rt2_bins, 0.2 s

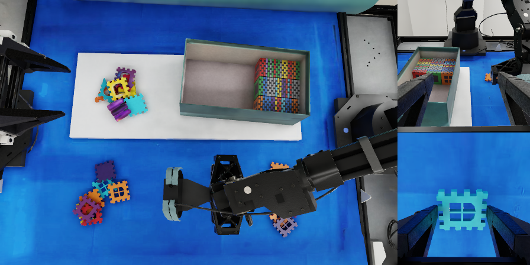R -147 -77 45, -1 0 -100, 100 0 -1, 47. L -2 188 297, -1 -100 2, -100 1 2, 61. Camera -130 10 655, 20 -5 -98, 1 -100 6

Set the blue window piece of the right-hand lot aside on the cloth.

0 129 135 115 128 128 127 91 128 128 128 128 128 128 3
